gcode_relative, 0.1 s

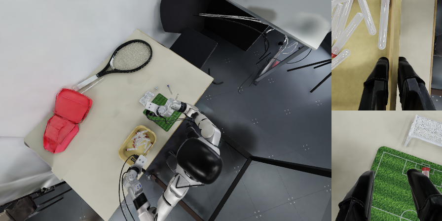R 358 -70 81, 61 22 -76, 33 -94 0, 38. L 210 190 50, 12 -54 -83, -99 -8 -9, 5. Camera 162 23 880, 15 -19 -97, -79 -61 0

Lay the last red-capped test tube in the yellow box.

T1 G91 G1 X-3.2 Y-15.9 Z-9.6 A0.0 B1.6 C-1.5 S39.2
T2 G91 G1 X0.0 Y0.0 Z0.0 A0.0 B0.0 C0.0 S0.0
